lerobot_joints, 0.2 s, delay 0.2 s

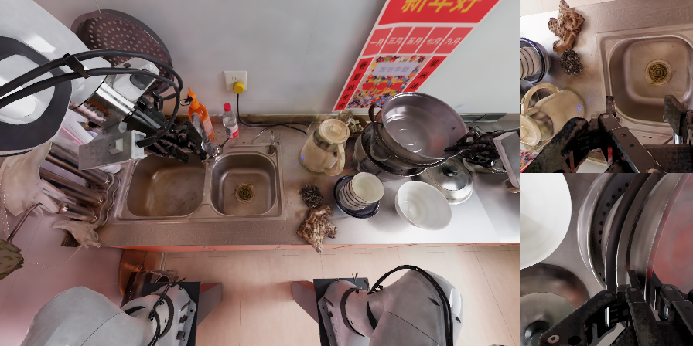R joints 49 -27 -89 -123 -2 129 14, 454 -642 273, 36 26 -90, 74 51 44, 13. L joints -31 -36 18 -135 -16 105 -10, 361 148 418, -5 -43 -90, 7 90 -43, 51. Camera 131 4 825, 42 -2 -91, -2 -100 2
{"right_j1.pos": 49.0, "right_j2.pos": -27.1, "right_j3.pos": -88.8, "right_j4.pos": -123.2, "right_j5.pos": -2.5, "right_j6.pos": 128.9, "right_j7.pos": 13.5, "right_grip.pos": 15, "left_j1.pos": -31.5, "left_j2.pos": -35.9, "left_j3.pos": 18.5, "left_j4.pos": -135.4, "left_j5.pos": -15.5, "left_j6.pos": 105.2, "left_j7.pos": -9.7, "left_grip.pos": 58}

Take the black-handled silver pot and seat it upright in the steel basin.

{"right_j1.pos": 49.0, "right_j2.pos": -27.1, "right_j3.pos": -88.8, "right_j4.pos": -123.1, "right_j5.pos": -2.7, "right_j6.pos": 128.9, "right_j7.pos": 13.6, "right_grip.pos": 48, "left_j1.pos": -31.5, "left_j2.pos": -35.9, "left_j3.pos": 18.5, "left_j4.pos": -135.4, "left_j5.pos": -15.5, "left_j6.pos": 105.2, "left_j7.pos": -9.7, "left_grip.pos": 57}
